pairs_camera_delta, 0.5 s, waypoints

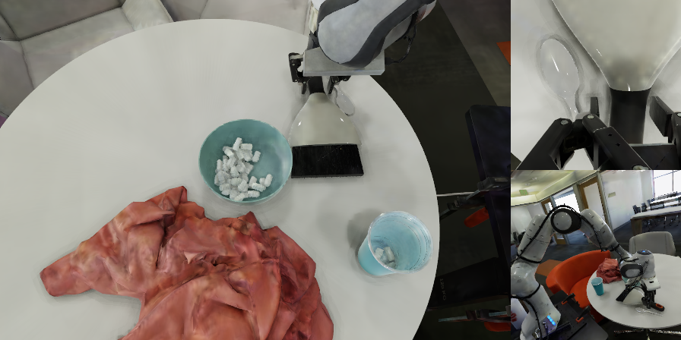R 135 -179 746, 0 45 89, -100 2 -1, 54. Camera 606, 0 -45 -89

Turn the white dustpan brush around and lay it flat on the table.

position x=+0 y=-1 z=+1 rotation rx=+0.0 ry=-0.7 rz=-0.7 grip=-40
